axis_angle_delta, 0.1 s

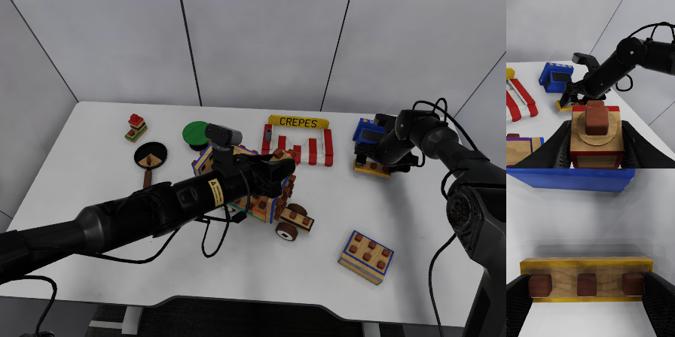R 497 -294 42, 24 1 -97, -16 -99 -6, 77. L 327 -35 265, 59 -77 -24, -61 -62 49, 31. Camera 20 -8 695, 56 4 -83, 7 -100 0

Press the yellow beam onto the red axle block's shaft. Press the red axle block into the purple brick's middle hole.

right position: -2.1 1.6 4.0; rotation: 0.89 0.26 -0.39 9.2; gripper: 3.6
left position: 0.7 0.6 2.5; rotation: -0.61 0.63 0.47 12.7; gripper: 0.0
